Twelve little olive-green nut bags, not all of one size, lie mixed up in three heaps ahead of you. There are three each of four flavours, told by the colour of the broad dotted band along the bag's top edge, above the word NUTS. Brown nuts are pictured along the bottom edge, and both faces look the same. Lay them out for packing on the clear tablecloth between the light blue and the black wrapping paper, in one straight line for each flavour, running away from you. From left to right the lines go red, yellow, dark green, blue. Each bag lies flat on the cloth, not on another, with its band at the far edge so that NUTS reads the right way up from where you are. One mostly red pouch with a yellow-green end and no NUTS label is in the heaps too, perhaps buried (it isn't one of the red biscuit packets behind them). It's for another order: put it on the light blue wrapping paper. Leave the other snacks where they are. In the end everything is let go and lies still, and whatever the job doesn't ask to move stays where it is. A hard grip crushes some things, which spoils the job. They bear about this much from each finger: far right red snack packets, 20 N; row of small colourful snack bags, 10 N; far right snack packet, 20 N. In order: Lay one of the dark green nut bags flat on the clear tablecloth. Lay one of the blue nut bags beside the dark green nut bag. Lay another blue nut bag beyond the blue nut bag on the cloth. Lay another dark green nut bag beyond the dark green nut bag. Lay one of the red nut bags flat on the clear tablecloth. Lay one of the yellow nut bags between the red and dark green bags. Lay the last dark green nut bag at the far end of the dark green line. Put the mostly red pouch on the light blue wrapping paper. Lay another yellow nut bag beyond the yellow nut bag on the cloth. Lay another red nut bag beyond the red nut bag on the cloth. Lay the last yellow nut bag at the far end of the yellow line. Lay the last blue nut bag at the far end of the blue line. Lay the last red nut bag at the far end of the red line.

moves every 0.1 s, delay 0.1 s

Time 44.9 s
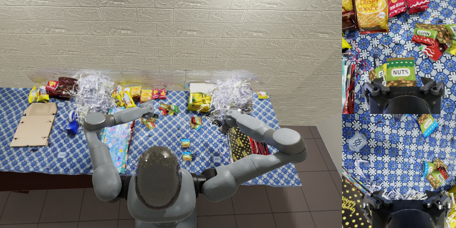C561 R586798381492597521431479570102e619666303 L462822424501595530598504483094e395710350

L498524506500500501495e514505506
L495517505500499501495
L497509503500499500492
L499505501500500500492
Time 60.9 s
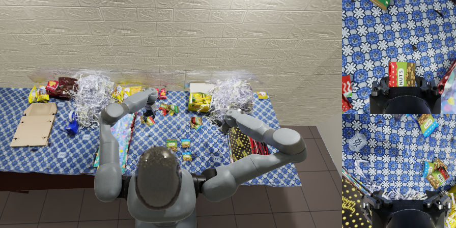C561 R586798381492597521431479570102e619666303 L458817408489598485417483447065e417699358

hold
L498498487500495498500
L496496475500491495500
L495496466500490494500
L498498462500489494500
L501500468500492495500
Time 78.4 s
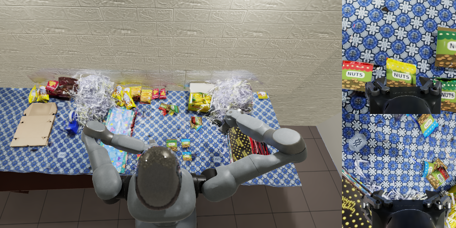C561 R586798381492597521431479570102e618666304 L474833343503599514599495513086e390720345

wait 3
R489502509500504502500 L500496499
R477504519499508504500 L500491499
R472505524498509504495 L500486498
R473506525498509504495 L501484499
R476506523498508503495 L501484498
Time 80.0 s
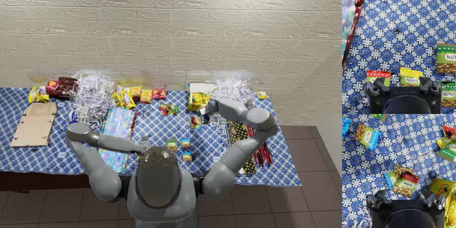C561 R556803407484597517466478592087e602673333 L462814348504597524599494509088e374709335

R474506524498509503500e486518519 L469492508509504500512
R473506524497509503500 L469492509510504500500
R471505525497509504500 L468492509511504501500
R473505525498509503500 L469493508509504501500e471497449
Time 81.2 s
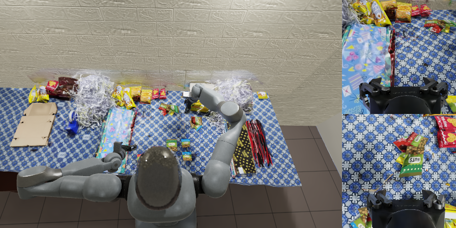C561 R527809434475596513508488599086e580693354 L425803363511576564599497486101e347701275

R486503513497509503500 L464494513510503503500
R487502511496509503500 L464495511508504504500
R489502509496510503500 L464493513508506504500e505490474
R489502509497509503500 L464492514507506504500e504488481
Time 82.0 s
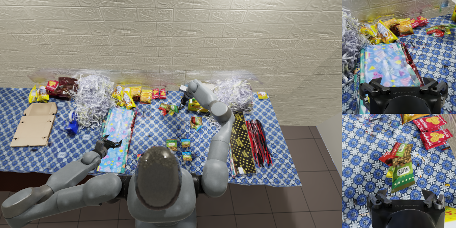C561 R518810442470595511533500594086e570702358 L401799372520567572593510465101e349697252

R498501500 L480494509494509503500
R498500500 L478492512495506503500
R498500500 L482495509494506503500
R498500500 L487495507494507502500
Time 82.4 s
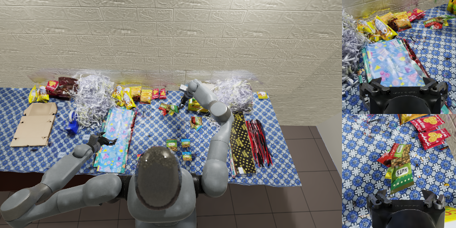C561 R518810443470595511534500594086e570702358 L394798374525574563588509453101e349697251

R498500499 L487495508495505502500
L489496507496504502500
L493495506497503501500
L492496505497503501500
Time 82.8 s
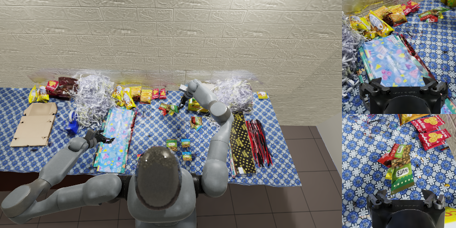C561 R518811443470595511534500594086e569702358 L391797376528579554584507446101e348698255

L493496505497503501500
L493496505497503500500
L494496505497503500500
L495497505
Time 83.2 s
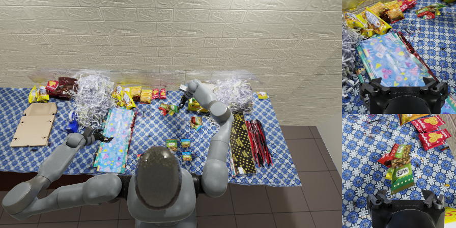C561 R518811443470595511534500594086e569702358 L389797377531582548581504441101e348699258

L497497504
L499498502
L499498502
L500498502
L500498502
L500498502
hold
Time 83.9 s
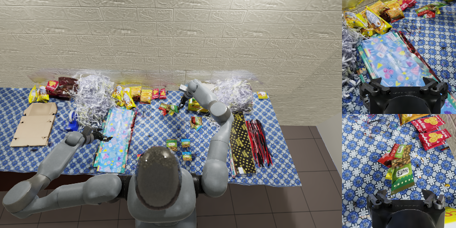C561 R518811443470595511534500594086e569703358 L388796377531583547580504441101e347699259

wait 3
R493514502502501499500
R487527503504501499500
R481536499503500499500
R483536500504501499500
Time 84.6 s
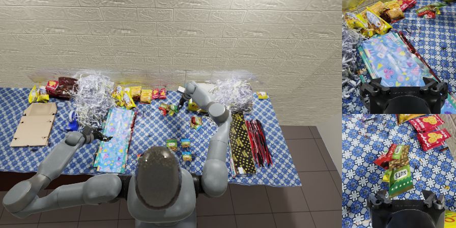C561 R515817444471595515535496593086e568706359 L388796378531582548580504441101e347699259

R489523501
R493519500
R493520504
R493521502500500500495
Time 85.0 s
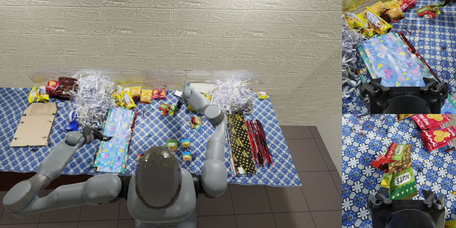C561 R510826446472594518536493593086e563712359 L388796378531582548580504441101e347699259

R496517501500500499495
R500508502500500499492
R501504501500500500492e500507499
R502502500500500500492e503506498
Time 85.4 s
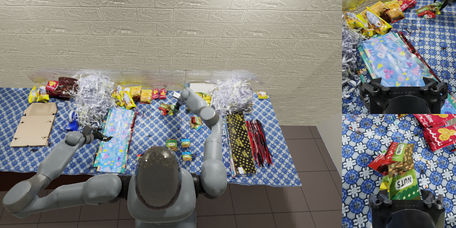C561 R508831446472594518536493593079e559717359 L388796378531582548580504441101e347699259

R501502499500500500492
R502501500500500500492
R502502500500500500492
R502501500500500500492
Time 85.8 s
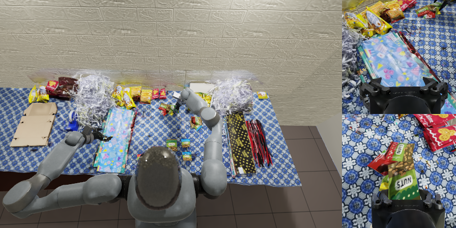C561 R508831446472594518536493593073e559718359 L388796378531582548580504441101e347699259

R501501500500500500495
R501501500500500500506
hold
R508498498
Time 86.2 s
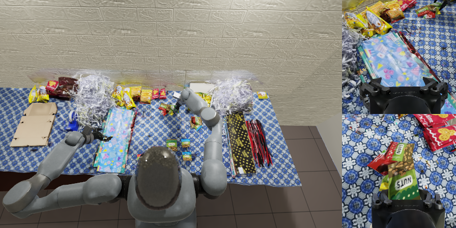C561 R508831446472594518536493593072e560718359 L388796378531582548580504441101e347699259

R515494496
R519484496
R516475496
R509467498
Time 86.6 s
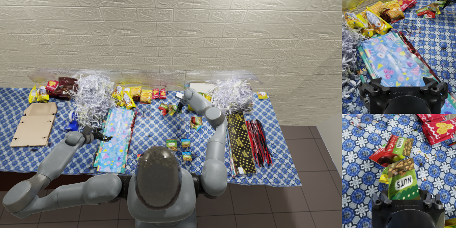C561 R514828444472594518536493593072e566714358 L388796378531582548580504441101e347699259

R503465498
R498477500
R497490500
R498498499
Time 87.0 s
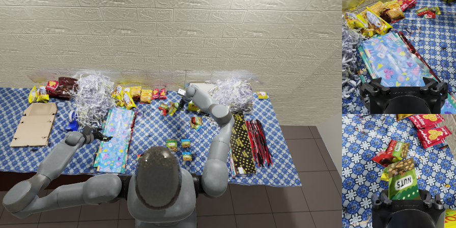C561 R517818444472594518536493593072e572707357 L388796378531582548580504441101e347699259

R498498500
R499498501
R499498501
R499498501
R499498501
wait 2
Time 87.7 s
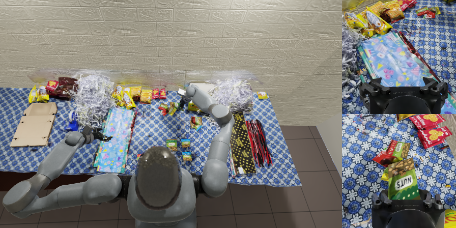C561 R516818444472594518536493593072e572707357 L388796378531582548580504441101e347699259

hold
R497498495501495498500
R496497490501490497500
R494497484501485497500
R494499483501483496500
R493501480501482496500
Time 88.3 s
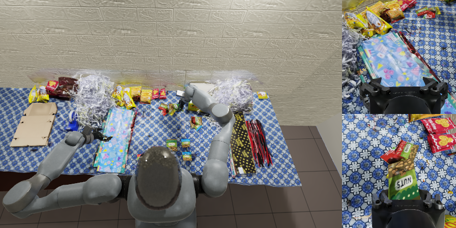C561 R515817440473595515521490597072e572704357 L388796378531582548580504441101e347699259

R492501479501482496500
R491502477501482497500
R491502477501481497500
R492503476500481497500
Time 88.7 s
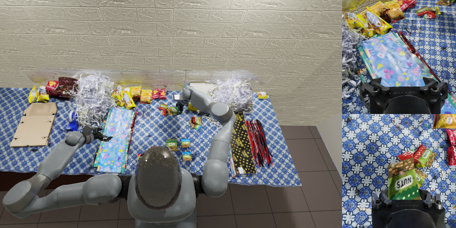C561 R511817431474596510495488599072e571700358 L388796378531582548580504441101e347699259

R492503477501482497500e503500499
R491503477501482498500e504501499
R489503475500482499500
R492503476500482498500
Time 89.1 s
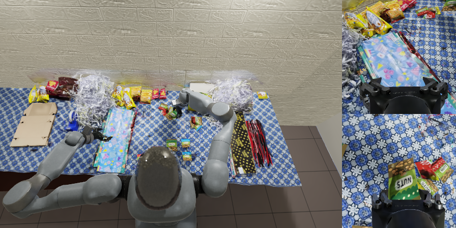C561 R508818422476597505469487594072e572699358 L388796378531582548580504441101e347699259

R492502476500482498500
R491503477500482499500
R492503477500481499500e501503500
R493504478500481499500e501505500
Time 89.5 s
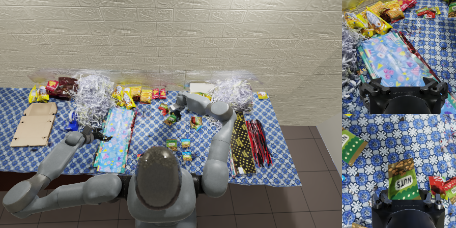C561 R504819413478598499445488583072e571697358 L388796378531582548580504441101e347699259

R491504478499482500500
R494507481499483500500
R494508483500482500500
R495510487500482500500
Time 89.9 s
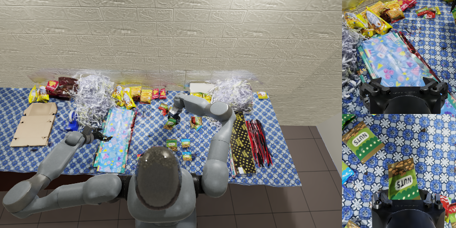C561 R502820406479598494425488566072e570698358 L388796378531582548580504441101e347699259

R495512487499482500500e496514501
R497512491499482500500e497517501
R496511492499483501500
R498511496500483501500
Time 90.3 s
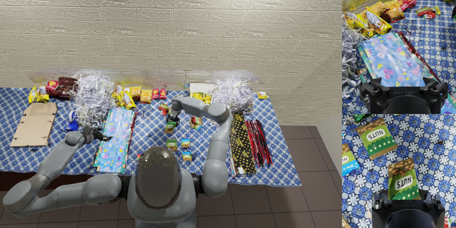C561 R500824401482597488411489543072e568702359 L388796378531582548580504441101e347699259

R497511496499483502500
R500513497499490501500e498517500
R500512499500496500500e502517499
R498510497500498501500
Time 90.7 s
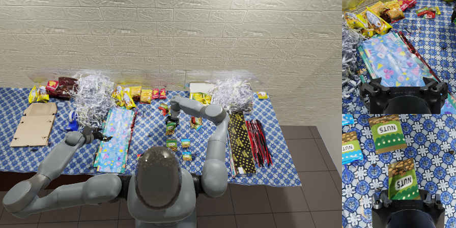C561 R500829400483597484404487526072e565706359 L388796378531582548580504441101e347699259

R500506498
R501505499
R501506499
R501507499
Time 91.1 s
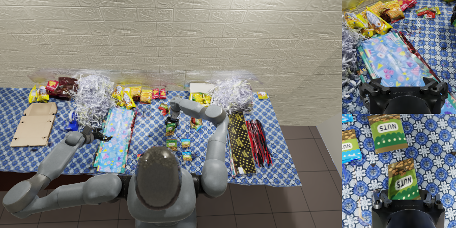C561 R500831400483597484404487525072e565709359 L388796378531582548580504441101e347699259

R500507499e502513498
R500507499e502514498
R499505498499500501514
R501502500499500500512
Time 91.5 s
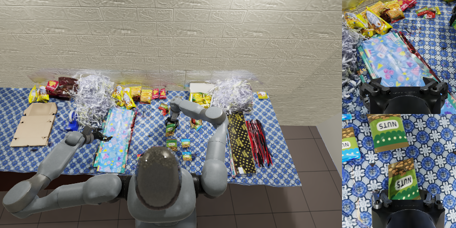C561 R499833399483597484404487524073e566712359 L388796378531582548580504441101e347699259

R501501500500500500509
hold
hold
hold
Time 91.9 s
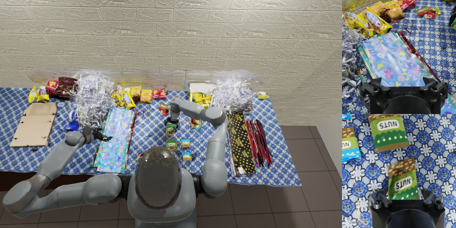C561 R500833399483597484404487524083e566712358 L388796378531582548580504441101e347699259

hold
R501496501 L510502505502504504500
R502492501 L520504511503508507500
R502485503 L532505514503512508495
R502481504 L532507515503513510495
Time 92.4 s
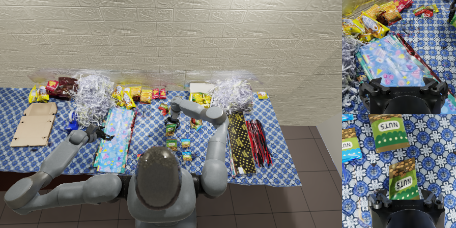C561 R500832399483597483404487524083e567712358 L393797381528583548575512435101e347699263

R501485503 L524505510502509507495
R506482500e514497497 L525505510502509506495
R512475497e521493494 L526507513502511509495
R510477499 L527506511502510507495
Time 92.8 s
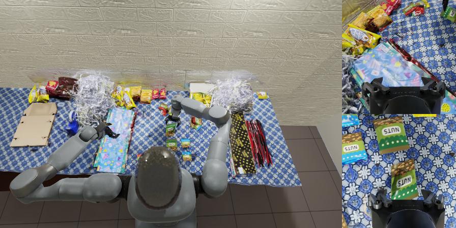C561 R503825400483597483404487524083e570708357 L403799387526584548563523426095e347701273

R516480497501503500500 L523505510502508506495
R524481494502505499500 L523507511501509507495
R530480493503506499500 L527506511501510507495
R531485492503506500518e538492482 L525506512502510507495
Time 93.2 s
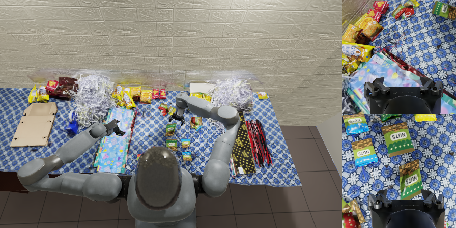C561 R510816399482598487405487529083e581704354 L414801391524585547550531419088e348703285

R533489491503506500518e539497479 L524506513502510508495
R534491491503507500513 L524506513502510508495e507511528
R533491490504508500500 L524506513502510507495e508511527
R533491491504508500500 L524506513501509507500
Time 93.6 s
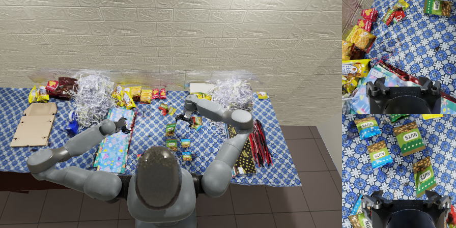C561 R524812396482598493409486538101e595701345 L425803396521586547533539414082e350705298

R534492490503507500500 L524505514502509508500
R534492491504507500500 L524506514502510507500
R535491491504508500500e532503467 L523507512501510507500
R534491490503508500500e530505466 L522506514501510508500
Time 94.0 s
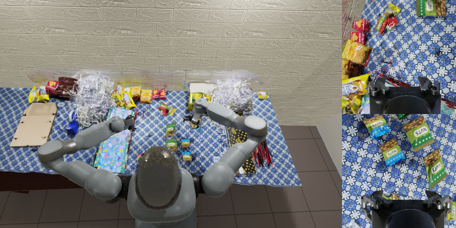C561 R538809392482598501413484547101e608699334 L435805402519586547517544412080e356707310

R533492491503508501500 L523506514501510508500
R533492491504507501500 L523506514501510508500
R534491492504508501500 L522507514501509508500
R534491491503508501500 L522506514501509507500
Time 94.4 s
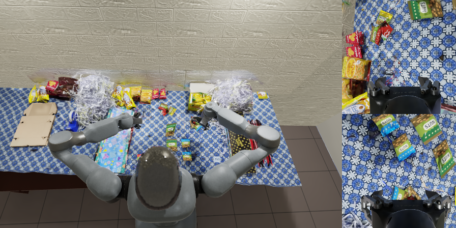C561 R552806389482598508419481556101e618700320 L446807407516587546499547412080e363708323

R535492492503508501500 L522506514501510508500
R534492492504508502500e518505461 L521506515501510508500
R533492492504509502500e517507459 L525507516501511508500
R533492491504509502500 L526507517501512509500
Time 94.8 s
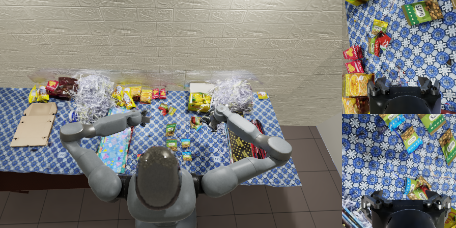C561 R566802386482597515427476564101e626700305 L456809412514588546481548414080e373706335

R525494494504507502500 L521505514501509507500e527490525
R520495495504507502500 L520505515501509507500
R519494495504509502500 L522507517501511509500
R517496496503507502500 L521505514501510507500
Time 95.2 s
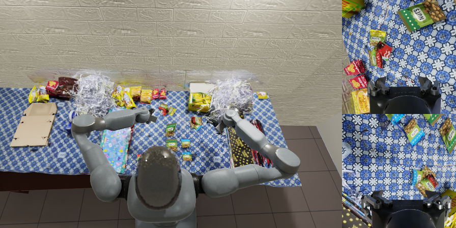C561 R576800383482596523435471570101e629701292 L467811418511588546463546420080e386703345

R515496497504508502500 L519505516501510508500
R515495497505510503500 L522507517501513510500
R511497496503506502500 L518504513501509507500
R509498497502505502500 L510504512501508507500
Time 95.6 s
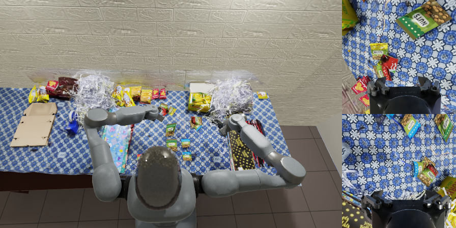C561 R582798382482593531445465576101e631701282 L478813423510589545445543428080e400701353

R508497498503506503500 L511505512500512509500
R508499497502505502500 L512502509500509506500
R502500498 L506502510501508507500
L506504508500511509500
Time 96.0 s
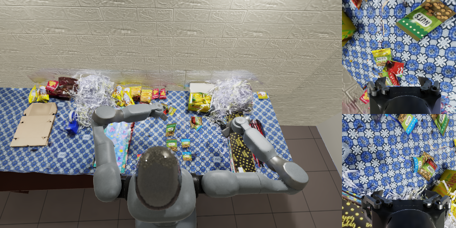C561 R585797382482592535451461578101e631701277 L483814426507589545432537437080e409699356

L509502506500510507500
L504501508501509507500e510504503
L502503506500510507500e509506502
L507503503499509505500
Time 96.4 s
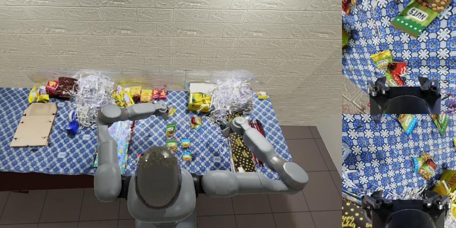C561 R585797382482592535451461578101e631701277 L486815429505589545420530449080e415699358

L502501503500505504500
L500501503500503504500
L501502503500504504500
L503501504500505504500e503508501
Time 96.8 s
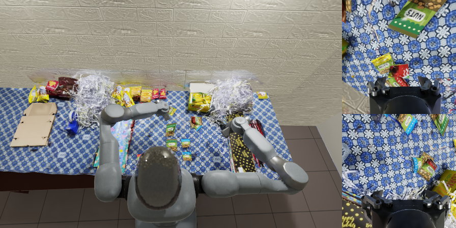C561 R585797382482592535451461578101e631701277 L488816429504590544414526455080e419699358

L501501504500505504500e501509500
L502502501500503502500
hold
hold
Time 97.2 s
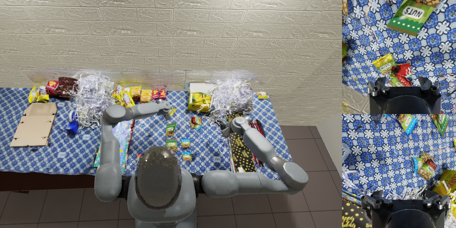C561 R585797382482592535451461578101e631701277 L489816431502590545411522460080e420701359

L499502500
L498502500
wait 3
L499509504494502497500
L498517509489503495500
L496519517489502493500
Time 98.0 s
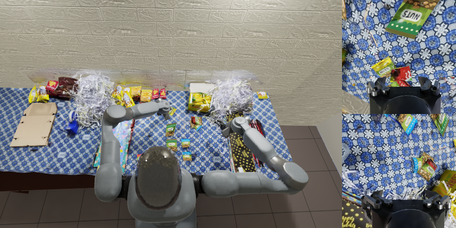C561 R585797382482592535451461578101e631701277 L489819430505592538410521462080e421704359

L498520519489502492500e511530499
L499521516492501495495e515532498
L498522515495499497495
L502518510498499498495
